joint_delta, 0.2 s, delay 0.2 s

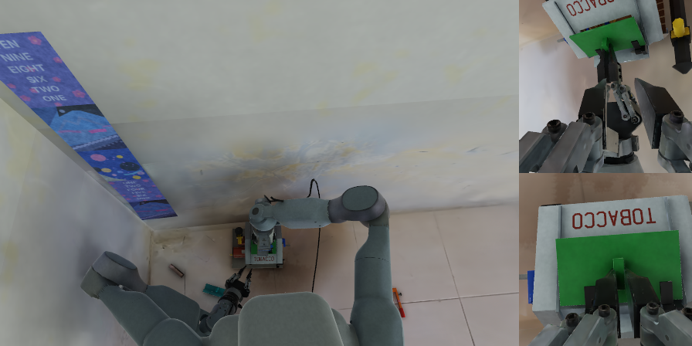R joints 19 77 -91 86 -7 10 -58, 361 5 190, -12 1 -99, 7 100 0, 8. L joints 0 -43 117 -131 127 23 73, 260 73 272, 70 -40 -59, 49 87 0, 22. Camera 64 36 1572, 41 -3 -91, -8 -100 -1

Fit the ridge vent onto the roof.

R483493476619347295500492 L500500500500500500500499
